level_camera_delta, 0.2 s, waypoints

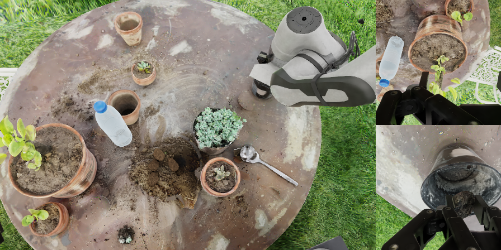R 294 719 526, 14 95 29, -86 -3 51, 33. L -354 452 5, -16 88 45, -93 2 -36, 89. Camera 841, 0 91 42, 100 0 0

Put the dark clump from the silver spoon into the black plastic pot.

R506502512499500497467
